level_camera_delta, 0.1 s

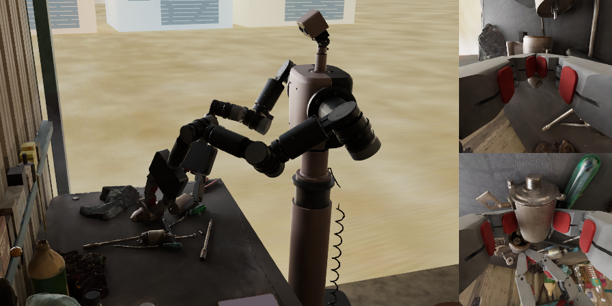R -195 831 1668, -32 84 -43, 80 1 -60, 36. L -287 798 1597, -38 82 43, 55 57 -61, 11. Base. Camera 856, 0 34 94, 100 0 0

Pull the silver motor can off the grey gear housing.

R500500500500500500466 L500500500500500500499
